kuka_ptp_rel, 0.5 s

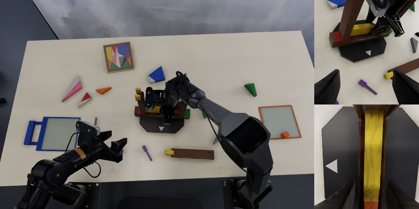R joints 38 116 -84 10 56 -53, 316 -23 86, 2 16 -99, 100 -10 1, 33. L joints -18 41 -28 -34 40 17, 171 140 221, 53 -56 -64, -47 -82 33, 58. Camera 7 6 907, 37 0 -93, -3 -100 -1

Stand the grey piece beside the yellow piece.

R: PTP_REL {A1 0.07, A2 -0.63, A3 -0.88, A4 -0.23, A5 1.24, A6 0.37}
R: GRIP(34.3)
L: GRIP(58.6)
